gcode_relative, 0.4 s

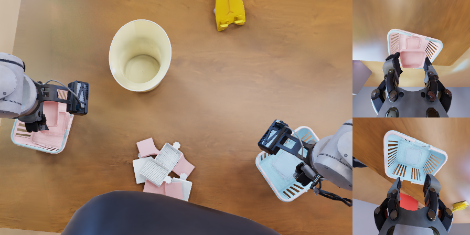R 344 -244 126, 0 0 -100, 94 -34 0, 61. L 279 353 129, 1 0 -100, -95 -30 -1, 58. Camera 195 12 1055, 17 6 -98, 30 -95 0

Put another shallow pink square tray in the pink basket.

T1 G91 G1 X0.0 Y0.0 Z0.0 A0.0 B0.0 C0.0 S60.9
T2 G91 G1 X-1.1 Y6.9 Z-36.3 A0.0 B-0.2 C0.1 S39.8
